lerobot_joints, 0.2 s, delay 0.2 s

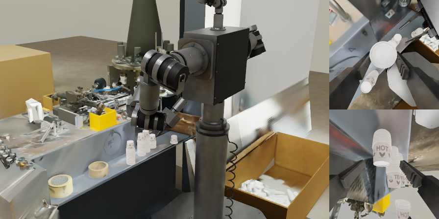R joints -27 102 84 47 -63 -35 -159, 411 -85 94, 35 61 -71, -87 50 0, 60. L joints -106 -105 151 -91 0 83 -14, 413 56 218, 32 -37 -87, -77 -64 -1, 37. Camera -758 1444 939, 55 -76 -34, -81 -59 0
{"right_j1.pos": -27.4, "right_j2.pos": 102.1, "right_j3.pos": 84.3, "right_j4.pos": 46.9, "right_j5.pos": -62.6, "right_j6.pos": -35.0, "right_j7.pos": -159.4, "right_grip.pos": 77, "left_j1.pos": -106.1, "left_j2.pos": -105.2, "left_j3.pos": 151.3, "left_j4.pos": -90.6, "left_j5.pos": -0.3, "left_j6.pos": 82.8, "left_j7.pos": -13.6, "left_grip.pos": 47}

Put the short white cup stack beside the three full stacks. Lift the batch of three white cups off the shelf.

{"right_j1.pos": -23.3, "right_j2.pos": 103.2, "right_j3.pos": 88.5, "right_j4.pos": 49.5, "right_j5.pos": -65.9, "right_j6.pos": -32.7, "right_j7.pos": -158.6, "right_grip.pos": 77, "left_j1.pos": -106.2, "left_j2.pos": -105.2, "left_j3.pos": 151.1, "left_j4.pos": -90.6, "left_j5.pos": -0.4, "left_j6.pos": 82.8, "left_j7.pos": -13.5, "left_grip.pos": 45}
